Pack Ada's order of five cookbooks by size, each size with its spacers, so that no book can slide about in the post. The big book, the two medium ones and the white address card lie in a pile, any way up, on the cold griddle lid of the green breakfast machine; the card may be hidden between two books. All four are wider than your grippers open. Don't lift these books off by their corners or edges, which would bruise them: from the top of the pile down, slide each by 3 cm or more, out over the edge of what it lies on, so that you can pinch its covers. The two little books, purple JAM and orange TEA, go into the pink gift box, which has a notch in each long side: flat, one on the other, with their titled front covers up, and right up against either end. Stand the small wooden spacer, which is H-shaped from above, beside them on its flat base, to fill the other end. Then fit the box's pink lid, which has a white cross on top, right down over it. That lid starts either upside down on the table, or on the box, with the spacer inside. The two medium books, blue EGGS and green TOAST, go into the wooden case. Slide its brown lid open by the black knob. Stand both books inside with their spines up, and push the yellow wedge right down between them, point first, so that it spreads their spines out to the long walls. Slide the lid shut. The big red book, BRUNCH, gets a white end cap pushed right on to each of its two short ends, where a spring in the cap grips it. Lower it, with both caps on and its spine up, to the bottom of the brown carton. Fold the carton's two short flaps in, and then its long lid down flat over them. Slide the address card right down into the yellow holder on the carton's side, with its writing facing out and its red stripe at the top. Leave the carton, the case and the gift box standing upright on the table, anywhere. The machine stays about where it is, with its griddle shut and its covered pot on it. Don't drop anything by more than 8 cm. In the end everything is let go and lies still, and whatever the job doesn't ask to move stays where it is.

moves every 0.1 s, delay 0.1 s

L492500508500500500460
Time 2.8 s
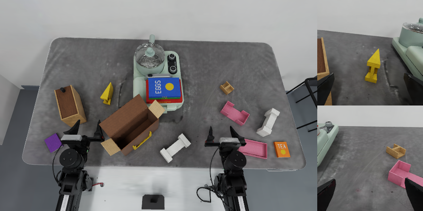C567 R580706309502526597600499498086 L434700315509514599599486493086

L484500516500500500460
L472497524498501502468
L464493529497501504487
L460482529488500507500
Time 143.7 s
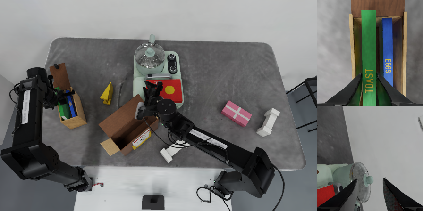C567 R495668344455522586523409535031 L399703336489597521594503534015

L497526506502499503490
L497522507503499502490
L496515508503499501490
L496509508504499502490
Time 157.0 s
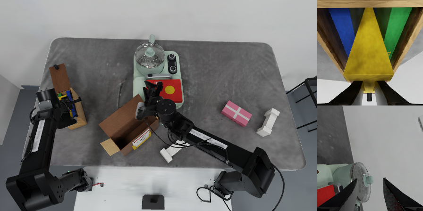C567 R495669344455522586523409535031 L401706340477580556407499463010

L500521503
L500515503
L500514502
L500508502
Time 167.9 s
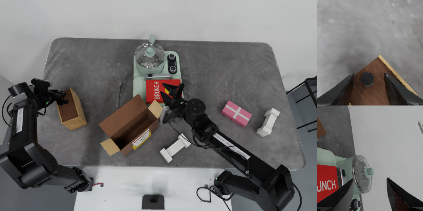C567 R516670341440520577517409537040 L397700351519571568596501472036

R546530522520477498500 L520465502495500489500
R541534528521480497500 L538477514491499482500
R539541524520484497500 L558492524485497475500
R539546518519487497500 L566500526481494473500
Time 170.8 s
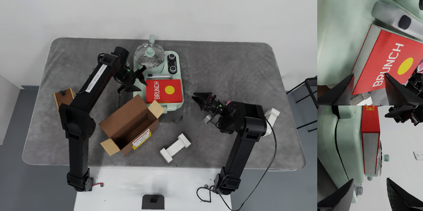C567 R553711351414500550500400500040 L493701356558581500574447541036

R485499509500501500500 L500505499499500500465
R480498513 L500507499499500499479
R481498514 L500507500
R485498512 L501510501
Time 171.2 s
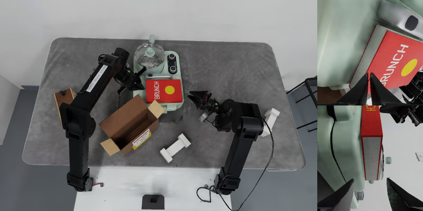C567 R548711354413501550501400502040 L493703355558582498574448542000

R488498509 L501514501
R494498506 L501513502
R498499504 L502510502
R500499503 L502504502
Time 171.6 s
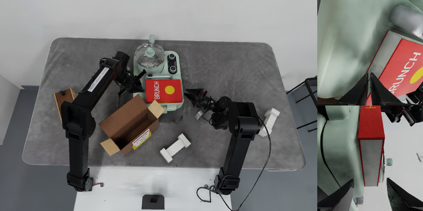C567 R544711357414501550500400502040 L493709355558582498574448543000

R500498503
R500499503 L509498501
R500499503 L517498501
L523498502
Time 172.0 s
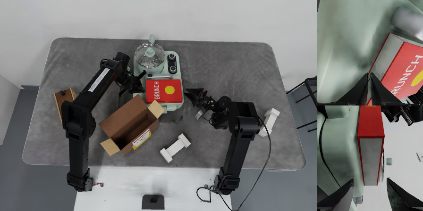C567 R544711357414501551500400501040 L494710356558581499574448542000

L524499502
L524499501
L524499501
L522499501
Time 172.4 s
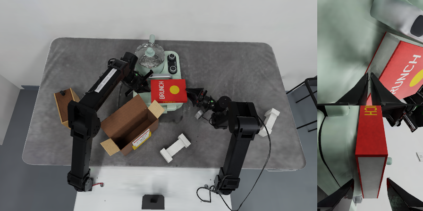C567 R544711357414500551500400501040 L501710356558582499574448542000

L519499501
L512498501
L507498501
L502490500
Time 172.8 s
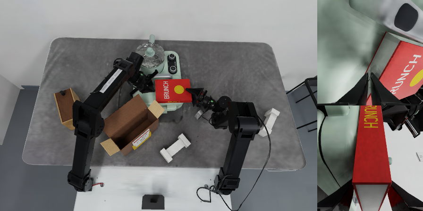C567 R544711357414500551500400501040 L506710356558582499574448542000

L499482499
L499476498
L498475498
L499484498
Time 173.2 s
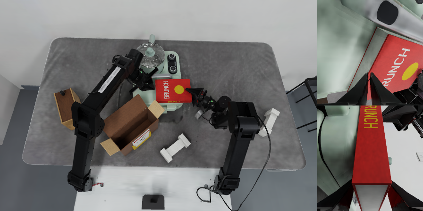C567 R544711357414500551500400501040 L506704357558581500574447542000

L499495498
L500501498
hold
hold
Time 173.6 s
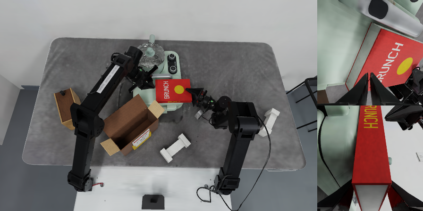C567 R544711357414500551500400501040 L506701356558581499574447542000

hold
R500500500500500500460
R500500500500500500460
R500500500500500500475
R500500500500500500475
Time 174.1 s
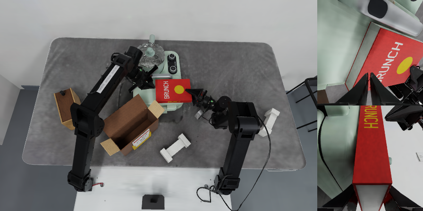C567 R544711357414500551500400501026 L506701356559581499574447542000

R500500500500500500475
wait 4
L492500492500500500540
L485500484500500500540
L484494495506498500529
L487489511513497499510
R500488500 L487484530522493500500
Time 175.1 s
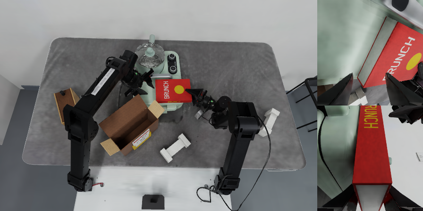C567 R544711357414500551500400501026 L501702353559581501573446542039

R500476500 L484478543528490501500
R509466499500504499490 L482464552533486500500
R519461500501508499490 L481455553534483498500
R538462500500518498490 L479445547534480496500
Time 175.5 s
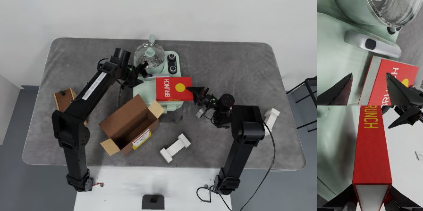C567 R546703357415502553499400503026 L495694367558574534568433530040

R551462499498526497490 L478439541534479494500
R551463498497531497490 L479431530532478490500
R545466497497532498490 L480427521531478487500
R529467497497531500490 L485427504529479483500
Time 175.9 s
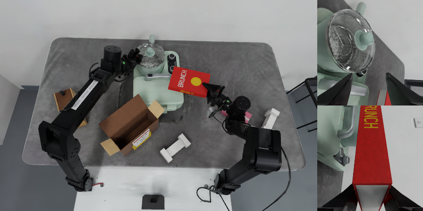C567 R563690355438508578498400509026 L488674380550547573555418516040

R517464498498530501490 L490428492527481479500
R496456500501526504490 L502441478521486476500
R481450501504523507490 L510453471516490475500
R464445498507518508490 L526476463509497476500
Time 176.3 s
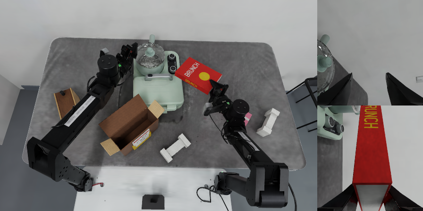C567 R565681354469514594501401516026 L487653376540513591530405500040

R456439494511516509490 L536491459505501478500
R456448489512514506490 L545507458500505483500
R461459486511513504490 L548515459498506486500
R479474488509512499490 L545519462497507491500
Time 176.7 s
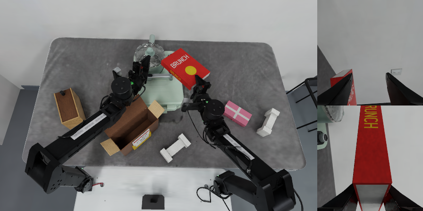C567 R546669352485509598505401510026 L502654359545501589508400498040

R492483491508510496490 L542520466497507494500
R501481496508507499490 L531516474498505497500
R503479499507504503490 L523512480499503498500
R502478500507501505490 L509503490
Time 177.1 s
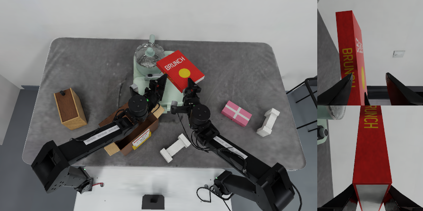C567 R541670349495509599496400509026 L517663346554504584503400502040

R501478500507501505490 L502498497
R501478500507500505490 L498494500
R501477500507500506490 L498495500
R501480500506500505490 L498495500
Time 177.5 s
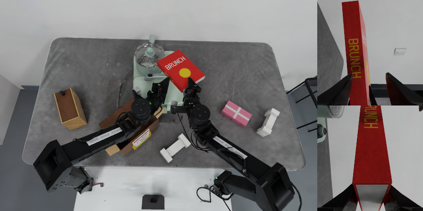C567 R541669349496508600496400508026 L519664344555504584503400502040

R500486500504500504490 L498495500
R500493500502500502490 L499496500
R500498500 L499496499
L500497499
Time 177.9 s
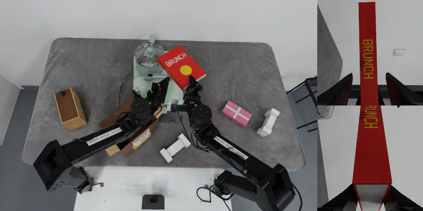C567 R541665349496503600500400503026 L519664345554503584502400502040

hold
hold
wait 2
L504501509499501499500
L509503518
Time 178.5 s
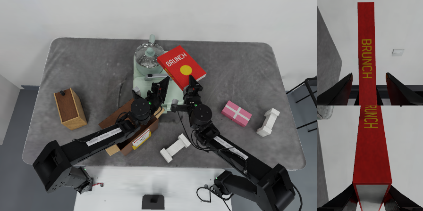C567 R541665349496503600500400503026 L519663345554502584501400502040

L512505523
L512505524499501499500
L511503518
L509503513
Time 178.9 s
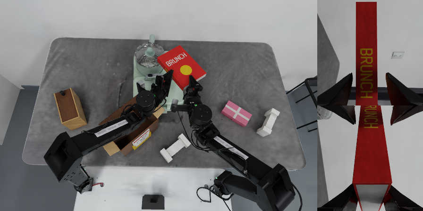C567 R541665349496503600500400503026 L523663353554502584500400503040

L505502507
L502504503
L501504501
L501504501
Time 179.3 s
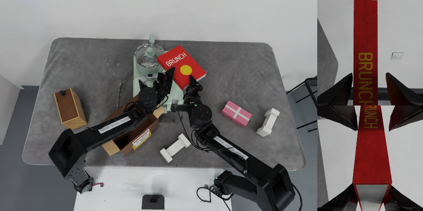C567 R541665349496503600500400503026 L525663355554502584499400502040

L501504501
L501504501
L501503500
hold
hold
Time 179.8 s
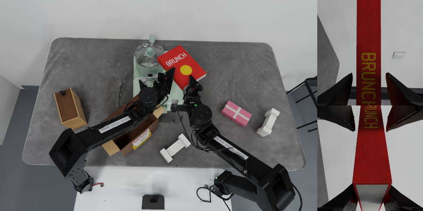C567 R541665349496503600500400503026 L525664356554502584500400503040

hold
L500500500500500500461
L500500500500500500461
L500500500500500500475
L500500500500500500476
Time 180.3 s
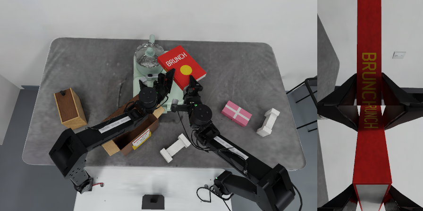C567 R541664349496503600500400503026 L525664355554502584500400503026

L500500500500500500476
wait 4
R500500500500500500517
R500500500500500500517
R501500487500500500514
R502504474
R501507460 L498498501
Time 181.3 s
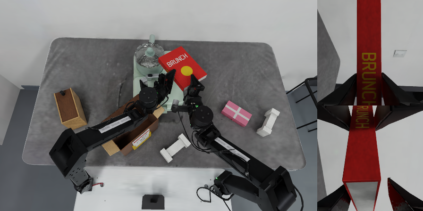C567 R542663346497501600502400501042 L526665355556503583499400504026

R500509454497499498500 L495499503501497501490
R492527457486498493500 L487496507501496503490
R484546462476496488500 L482492510500497505490
R480572465466494478500 L478477503503500505490
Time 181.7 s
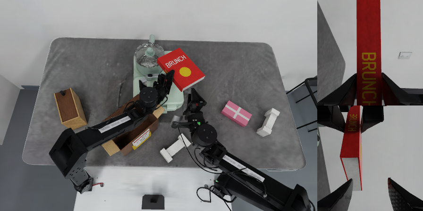C567 R539662330493505600504400505043 L523668357553509584506400506026

R482577464464492473500 L477463496505502504490
R488574463464491470500 L480465493508503501490
R493572461465491469500 L483477494508502500490
R499568458466490469500 L493487495506502499490
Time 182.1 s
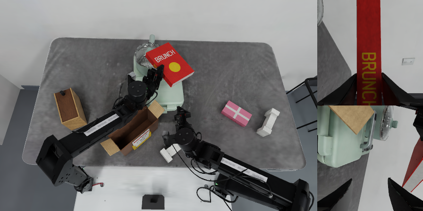C567 R529683318488546588478413543043 L512662358549510586515401504026

R503565457465490470500 L502485495505503497490
R508560456465492471500 L505480495505503495490
R511556453464492471500 L506479495505503494490
R513552453463494473500 L506479495505503494490
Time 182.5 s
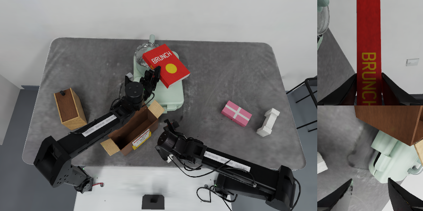C567 R525702305498580560451446569043 L510664358548511587517402503026

R515548453463495474500 L505483496504503495490
R515539459469497479500 L503491498502502497490
R516531466475498483500 L501496499
R516518478484498488500 L500498500
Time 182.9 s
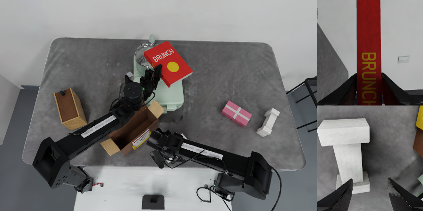C567 R524717292512596526441486580043 L511660357551506586513401499026

R517510485491498491500
R517505490494498492500
R517505490495498491500
R517505490495498491500
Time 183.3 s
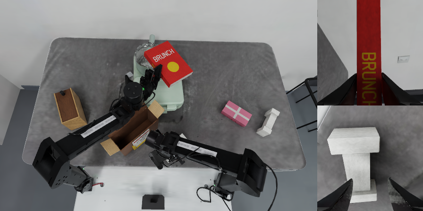C567 R524719290514597520441492580043 L511660357551506586513401499026

R516505490495498492500
R512504492496498494500
R509503494497499496500
R505502497499500497500
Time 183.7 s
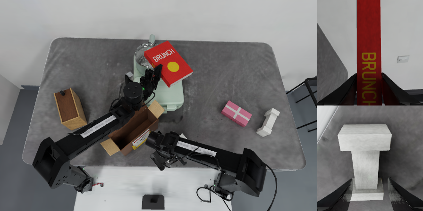C567 R527719288519597516440498580043 L511659357551506586513401499026

R503501498
hold
hold
hold
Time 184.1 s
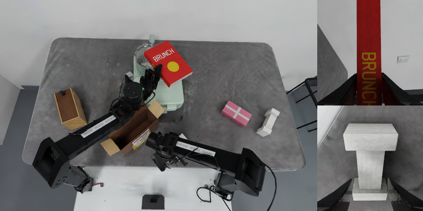C567 R528720287520597515440500580043 L511659357551506586513401499026

hold
R502512503500500500521
R505523505500500500521
R505530507500500500511
R503531508
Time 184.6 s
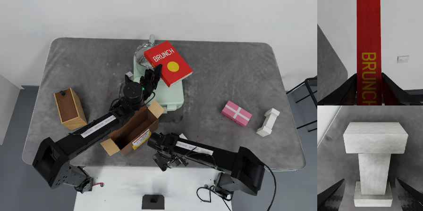C567 R530726288522596514440502580063 L511659357551506586513401499026

R501524507
R500517506
R499509504
R499504503
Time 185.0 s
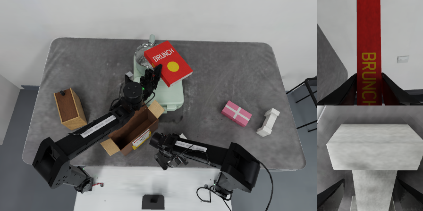C567 R531734289521597515440501580063 L511659357551506586513401499026

R499501502
hold
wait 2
R500500501501500500460 L501506490499501498490
R500500501500500500460 L502511479499502496490
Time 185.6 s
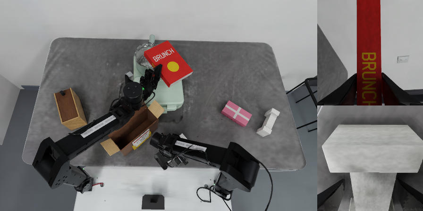C567 R531734290521597515440501580056 L511659357551505586512401499026

R500500501500500500460 L503519466498503494490
R499500500500500500461 L502525459497503492490
R499500500500500500461 L498522464497502492490
R500500500500500500461 L496516472498501493490
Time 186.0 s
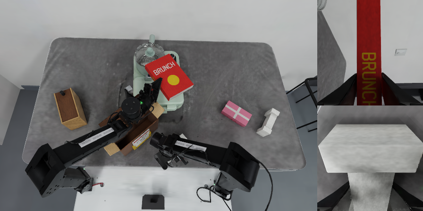C567 R531735290521597515440501580041 L512666344556504583505400502026

R499488500 L496507486499500495490
R500477500 L498502495
R501460501503501502490 L498502499
R503451502505501503490 L499504499
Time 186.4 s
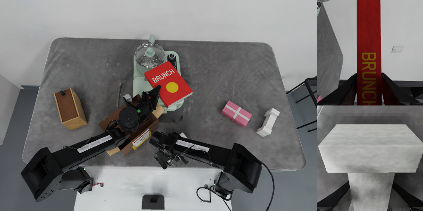C567 R531729290520597516440500580041 L511668338557501582499400502026

R505453507512503508490 L499505500
R507461511517505512490 L499505500
R506468515521506516490 L499504500
R502472519524506519490 L499503500
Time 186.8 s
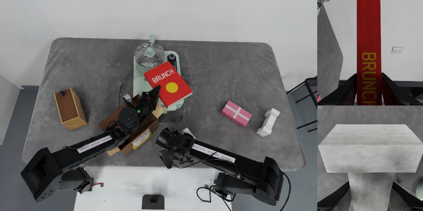C567 R533713293510595531443480580041 L510668338557502582499400503026

R498473522525505522490
R496473524526504523490
R496470525526503523490
R496467526527503522490
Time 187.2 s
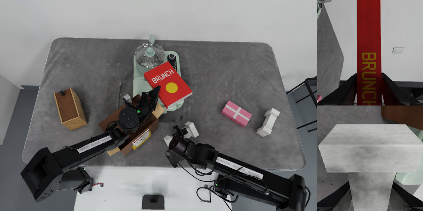C567 R534704300490580559457443570041 L510669338557502582499400503026

R497462526528503521490
R498458526530502520490
R500451526531502519490
R502446525532502517490
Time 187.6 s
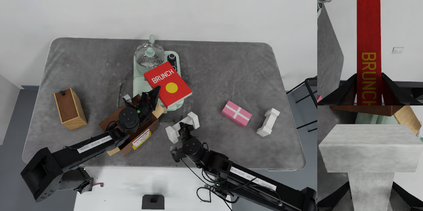C567 R534694308477552582473415546041 L510669338557502582499400503026

R502441523531503516490
R501439520530504516490
R498447516522504516490
R496457513515503515490
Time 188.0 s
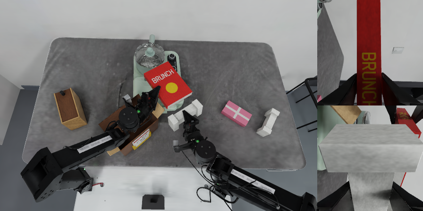C567 R534676316473516595488402513041 L510669338557502582499400503026

R498473507508502510490
R500481502505501507490
R501487500503501505490
R501490500503501504490
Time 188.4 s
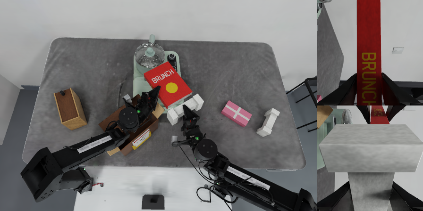C567 R533671319474506596495400505041 L510669338557502582499400503026

R502490500503501504490
R502490500502501504490
R502494500501500503490
R501496500
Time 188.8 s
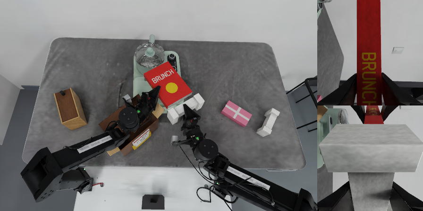C567 R533669319475504597497400503041 L510669338557502582499400503026

R500498500
hold
hold
R496500504500502501490
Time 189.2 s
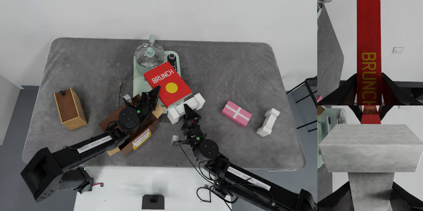C567 R534668319475503597498400503041 L510669338557502582499400503026

R493501509499504501490
R494499511499504501490
R496499511
R498499510
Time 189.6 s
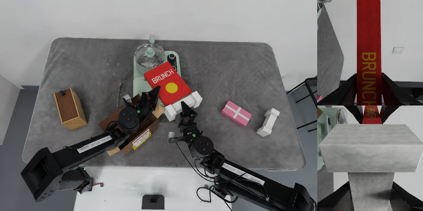C567 R531669322477504597499400504041 L510669338557502582499400503026

R499500508500499501490
R498499508501496501490
R497499510501495500490
R494499512500496500490
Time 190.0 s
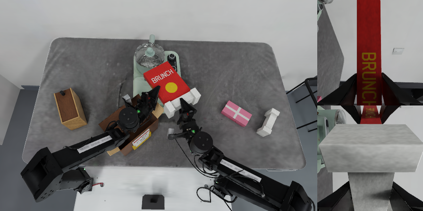C567 R530669326474504597500400504041 L510669339556502583499400503026

R493500512500496500490
R493500511 L502499499
R492500511 L506499496
R495500507 L508499494500504500490
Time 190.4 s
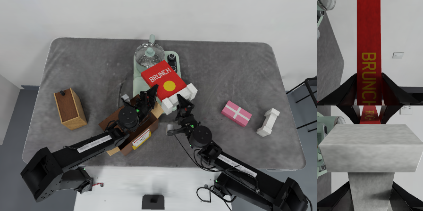C567 R527669330470504595500400504041 L508669340553502585499400503026

R499499503 L507499495500504500490
L505499497
L504499498
L504499498
L504499498
L503500498
L503500497
L503500497
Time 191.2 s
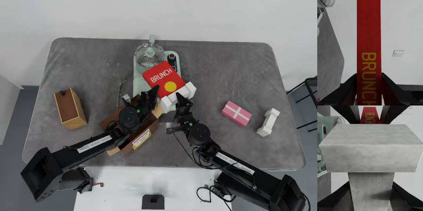C567 R527669331470504595500400504041 L509669339555502584499400503026

L503500498
L503500498
L503500498
L503500498
L503500498
L502500498
L502500498
R500500500500499500518 L503500498
R500500500500499500518 L502500498
R504500488500500500514 L502500498
R508503475 L483500513501489500490
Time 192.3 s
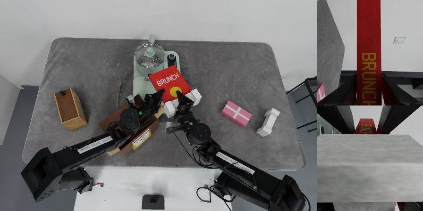C567 R527668331469503595500400503056 L516669334566503575500400504026

R515507469498501500500 L475499521501484500490
R519508469497502501500 L478500517500485500490
R532514481492507508500 L485501511500489500490
R543520493487511514500 L492501506500494500490
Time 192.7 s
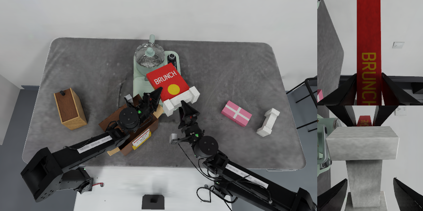C567 R532667320470502595504400503057 L512669337559502580499400503026

R553528506483517519500 L496500503
R558531512481520523500 L498499501
R559533513481522525500 L498499501
R557532512481522525500
